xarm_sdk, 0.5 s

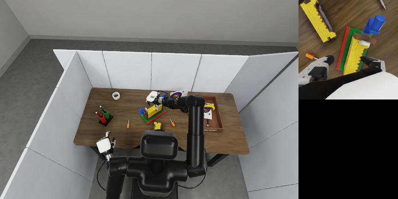R 481 18 194, -4 4 -100, 61 79 1, 58, tips -5 100 187, -5 177 181, -14 122 115, -33 124 111, -52 127 109. L 263 321 131, 85 -16 -50, 51 44 74, 41, tips 10 112 182, 8 171 178, 17 124 115, 36 124 110, 55 128 108. Camera -186 30 1253, 57 1 -82, 1 -100 -1
right.set_servo_cartesian([480.8, 17.9, 193.5, 179.7, -3.4, 142.1])
right.set_gripper_position(466)
right.move_thumb(-5.5, 100.4, 186.9)
right.move_index(-4.7, 177.1, 181.2)
right.move_middle(-14.1, 122.1, 114.6)
right.move_ring(-33.3, 124.2, 111.3)
right.move_little(-52.1, 127.2, 108.8)
left.set_servo_cartesian([263.0, 321.0, 131.3, 124.0, 26.8, 96.5])
left.set_gripper_position(328)
left.move_thumb(9.5, 111.7, 182.4)
left.move_index(7.7, 171.3, 177.8)
left.move_middle(17.2, 123.8, 114.5)
left.move_ring(35.6, 123.9, 110.2)
left.move_little(55.0, 127.6, 107.9)

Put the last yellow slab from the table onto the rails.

right.set_servo_cartesian([351.7, -9.7, 119.6, 180.2, -7.0, 164.3])
right.set_gripper_position(531)
right.move_thumb(-5.5, 100.2, 186.9)
right.move_index(-4.7, 176.9, 181.1)
right.move_little(-52.1, 127.2, 108.7)
left.set_servo_cartesian([263.0, 321.1, 131.3, 124.0, 26.8, 96.5])
left.set_gripper_position(374)
left.move_thumb(9.5, 111.8, 182.4)
left.move_index(7.7, 170.6, 177.6)
left.move_ring(35.6, 123.9, 110.1)
